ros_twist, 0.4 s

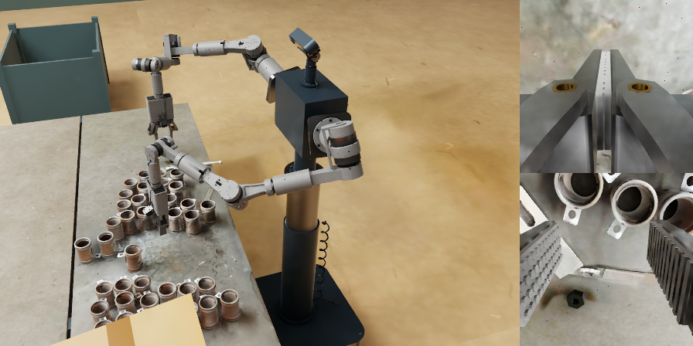R 499 -292 231, 0 -1 -100, 100 5 0, 48. L 592 111 108, 0 0 -100, 15 -99 0, 0. Base. Camera 709 1475 1260, -27 -78 -56, -94 33 0

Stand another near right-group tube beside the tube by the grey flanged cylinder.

right_twist: {linear: {x: 0.000, y: 0.000, z: 0.000}, angular: {x: 0.00, y: 0.00, z: 0.00}}
right_gripper: {position: 0.050}
left_twist: {linear: {x: -0.045, y: -0.069, z: 0.046}, angular: {x: -0.01, y: 0.01, z: -0.03}}
left_gripper: {position: 0.011}
cmd_vel: {linear: {x: 0.000, y: 0.000}, angular: {z: 0.004}}
